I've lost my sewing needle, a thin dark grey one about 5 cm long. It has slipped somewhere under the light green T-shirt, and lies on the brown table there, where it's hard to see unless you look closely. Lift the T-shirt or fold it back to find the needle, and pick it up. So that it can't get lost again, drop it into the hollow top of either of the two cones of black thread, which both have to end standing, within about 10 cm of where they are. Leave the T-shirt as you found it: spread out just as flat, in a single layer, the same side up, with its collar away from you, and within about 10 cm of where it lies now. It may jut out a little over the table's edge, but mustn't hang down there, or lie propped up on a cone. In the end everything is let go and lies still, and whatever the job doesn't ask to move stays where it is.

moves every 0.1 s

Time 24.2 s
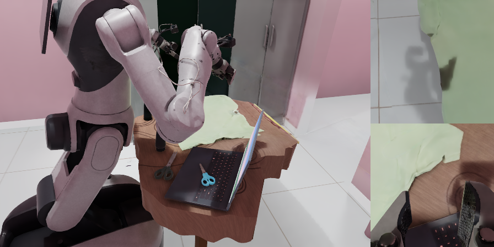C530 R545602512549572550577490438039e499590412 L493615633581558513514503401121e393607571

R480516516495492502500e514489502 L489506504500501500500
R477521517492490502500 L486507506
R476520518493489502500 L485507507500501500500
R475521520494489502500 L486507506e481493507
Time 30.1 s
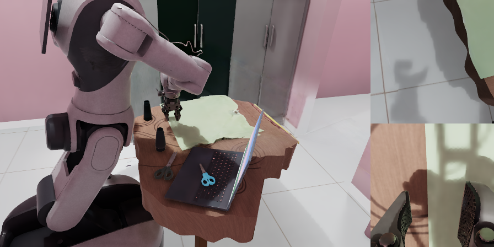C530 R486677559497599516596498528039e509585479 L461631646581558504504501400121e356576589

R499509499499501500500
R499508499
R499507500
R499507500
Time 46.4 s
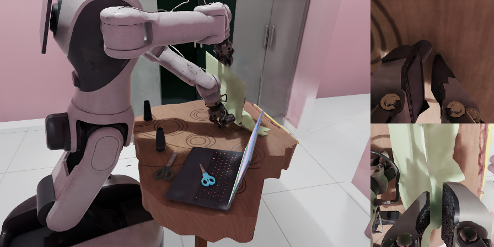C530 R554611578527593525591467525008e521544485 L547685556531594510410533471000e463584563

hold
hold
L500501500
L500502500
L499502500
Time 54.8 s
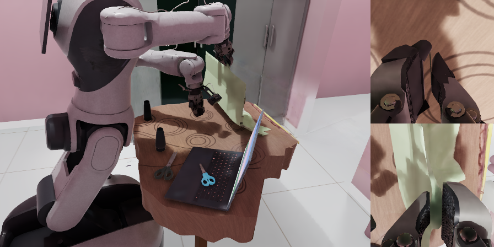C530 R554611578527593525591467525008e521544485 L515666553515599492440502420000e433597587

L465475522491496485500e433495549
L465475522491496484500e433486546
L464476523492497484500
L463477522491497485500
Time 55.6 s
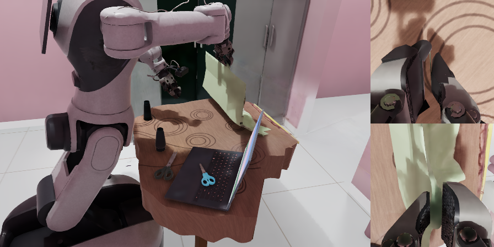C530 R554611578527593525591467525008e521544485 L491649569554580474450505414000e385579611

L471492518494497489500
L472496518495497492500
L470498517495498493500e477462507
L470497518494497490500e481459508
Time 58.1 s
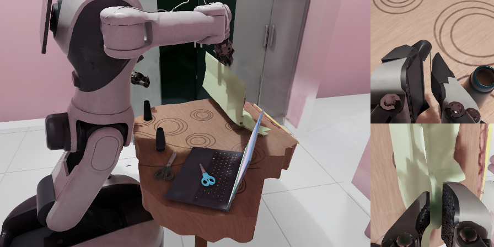C530 R554611578527593525591467525008e521544485 L453643593589532467464501407000e370550617

L497504480496500492500
L496506473495499489500
L498506474495499488500
L499506480496499491500
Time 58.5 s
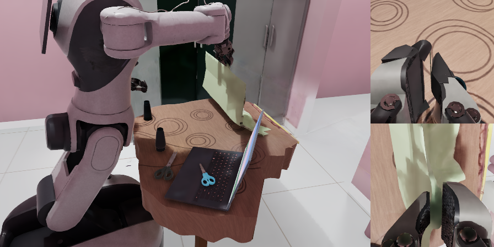C530 R554611578527593525591467525008e521544485 L451645584592518465464501407000e364560609

L500506485497499493500
L500505487498500494500
L500505488498500495500
L501506494499500497500
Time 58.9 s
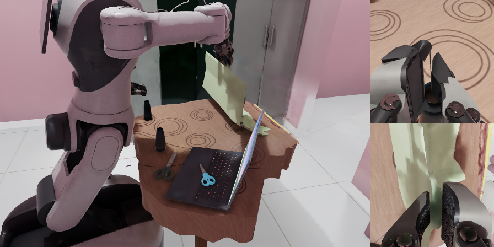C530 R554611578527593525591467525008e521544485 L450648578593509465465501406000e362569603

L501508498
L501508500
L501506500
L501505499
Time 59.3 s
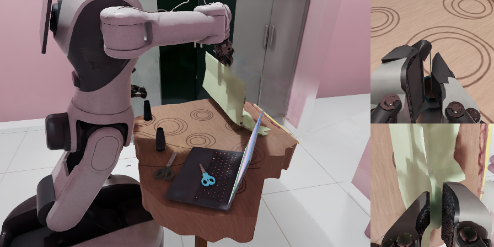C530 R554611578527593525591467525008e521544485 L450651578593509465465501406000e363572602

L501506499
L501505499
L501503500
hold
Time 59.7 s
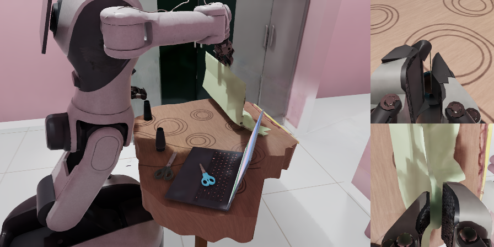C530 R554611578527593525591467525008e521544485 L450652578593509465465501406000e363573601

hold
hold
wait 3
L500500500500500500540
L500500500500500500540
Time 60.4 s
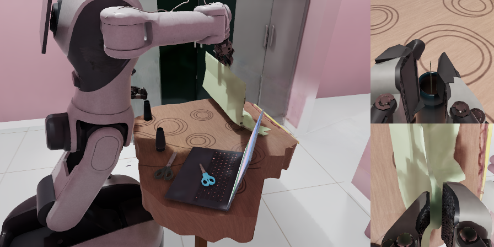C530 R554611578527593525591467525008e521544485 L451652578593508465465501406019e363574601

L500500500500500500531
L500500500500500500511
hold
hold
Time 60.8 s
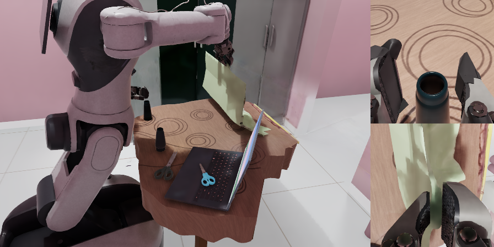C530 R554611578527593525591467525008e521544485 L451652578593508465465501406039e363573601

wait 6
L496486503
L492472506500499501500
R492506498499499501493 L489475519501498504500
R483513496499499502493 L488486527501497506500
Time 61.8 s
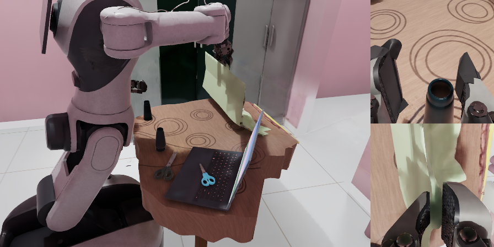C530 R552612578526593525591468525008e521545485 L448644583594511467467500406039e362563607

R480517494499500503493 L489492530502496506500
R478520492498500504493 L490495531502496506500
R475522491498499505493 L490497533502496507500
R472524491498499505493 L491497536502495507500
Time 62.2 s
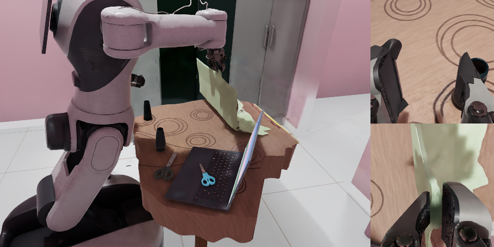C530 R542619576521595524593473526008e522548483 L444642597595520474474500403039e365553613

R483515493499500503493 L494498521501497505500
R482515494499500504493 L493499521502498505500
R478519493498500504493 L492498529502496506500
R471524491498499505493 L491497536502496507500
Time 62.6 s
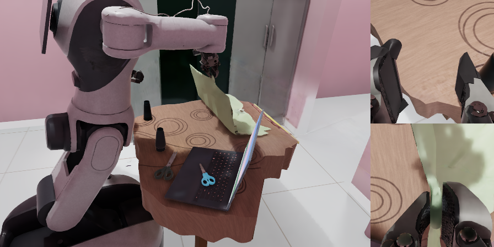C530 R534626574516596522594478527008e523551482 L441641608594528480479500402039e370546617

R481516493499499504493 L493499521501498505500
R482516493499500504493 L494500517501498504500
R477519493498500504493 L494499522501497505500
R470523492498499505493 L493499525502497506500
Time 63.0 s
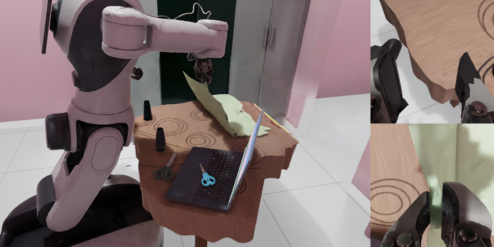C530 R526632571511597521595484527008e522555481 L439640617593534485484500401039e375541621

R470524492498499505493 L494500513501499504500
R470525491498499506493 L496501502
R472525491498499505493 L498501500
R473526492499500504493
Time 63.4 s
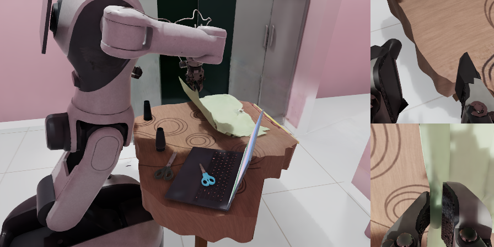C530 R515642568504598519595490528008e521560481 L438640619592536485484500401039e378539623

R474528492499500504493
R475528492498499504493
R478529493498499503493
R479531494
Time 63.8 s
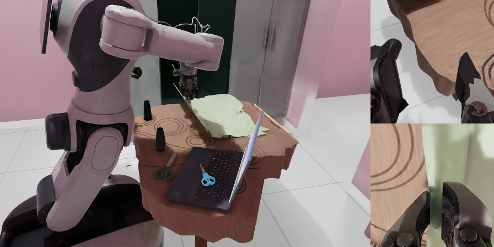C530 R506652566500598517596495529008e519566481 L438640619592536485484500401039e378539623

R481532493499500502493
R480533493
R481533493499500502493
R481531493
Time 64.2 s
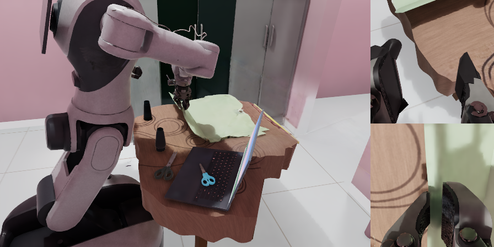C530 R499665563498599517596497529008e516573481 L438640619592536485484500401039e378539623

R482530494e488521499
R482529494499501501493e487521499
R484524495
R488519496
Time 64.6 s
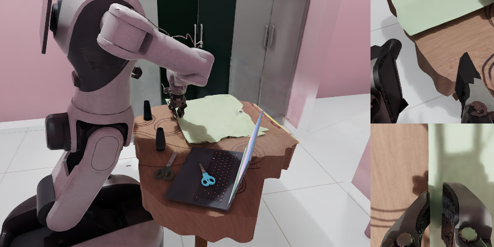C530 R493674562497599516596498529008e512579482 L438640619592536485484500401039e378539623

R490517496
R490515496
R492513497
R495508498
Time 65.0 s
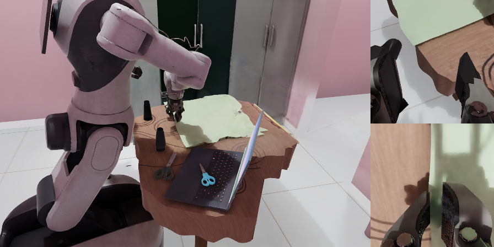C530 R490679561497599516596498529008e509582482 L438640619592536485484500401039e378539623

R496507498
R497506498
R496507498
R496507498
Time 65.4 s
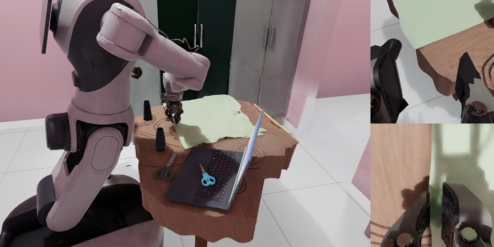C530 R489681560497599516596498529008e508583482 L438640619592536485484500401039e378539623

R496507498
R496507498
R498505499
R499503499
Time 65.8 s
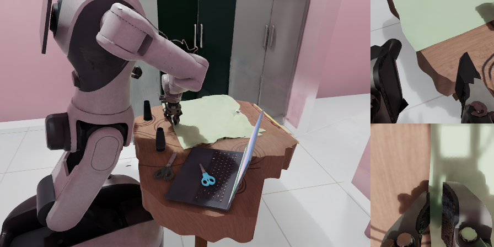C530 R488683560497599516596498528008e507584482 L438640619592536485484500401039e378539623

hold
hold
R500501499500500501523
R500501500500500501523
R500500500500500500518
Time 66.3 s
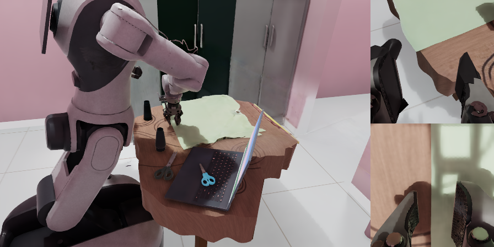C530 R488684560497599516596499529028e507584482 L438640619592536485484500401039e378539623

hold
hold
hold
hold
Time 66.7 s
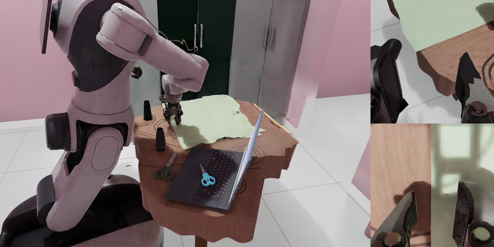C530 R488684560497599516596499528029e507584482 L438640619592536485484500401039e378539623

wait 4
R501490500
R501479500
R503465497
R504457493
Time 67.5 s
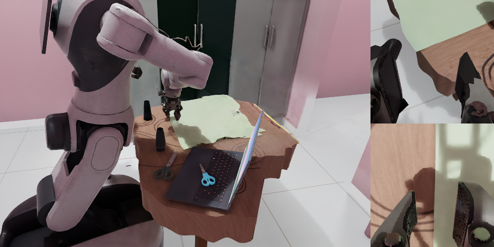C530 R487674558496599515596499529029e512580480 L438640619592536485484500401039e378539623

R506450489
R508447487
R508452487e519484480
R507459489e514487483
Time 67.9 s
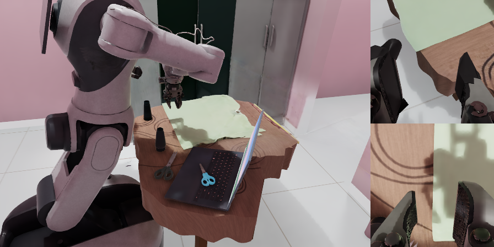C530 R489655553497599515596499529029e520573474 L438640619592536485484500401039e378539623

R504478494
R503492499
hold
hold
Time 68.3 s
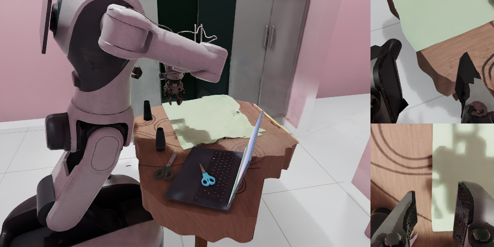C530 R490651553497599516596499529029e521571472 L438640619592536485484500401039e378539623

hold
hold
hold
hold
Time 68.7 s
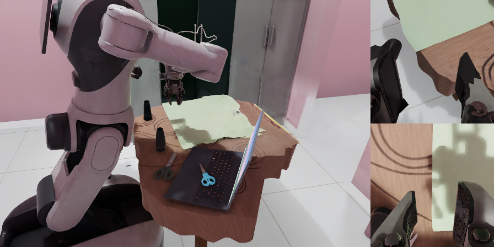C530 R490651553497599516596499529029e521571472 L438640619592536485484500401039e378539623

hold
hold
hold
hold
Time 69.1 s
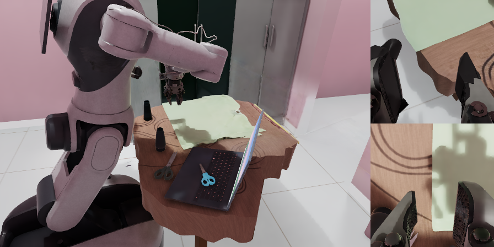C530 R490651553497599516596499529029e521571472 L438640619592536485484500401039e378539623

hold
hold
hold
hold
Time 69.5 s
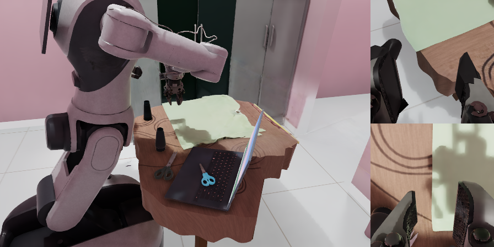C530 R490651553497599516596499529029e521571472 L438640619592536485484500401039e378539623

done
